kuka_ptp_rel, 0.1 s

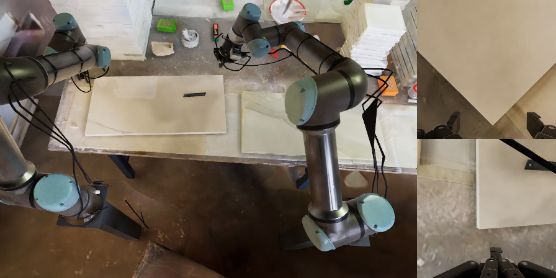R joints 112 -42 63 -118 -72 18, 674 0 55, -1 33 -95, -8 94 33, 0. L joints 84 -68 106 -128 -90 -56, 578 572 41, 0 0 -100, -77 64 0, 87. Camera -198 11 1064, 43 2 -90, 6 -100 1

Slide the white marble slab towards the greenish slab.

R: PTP_REL {A1 -0.01, A2 -0.04, A3 0.08, A4 -0.13, A5 -0.05, A6 0.10}
R: GRIP(0.2)
L: GRIP(87.4)
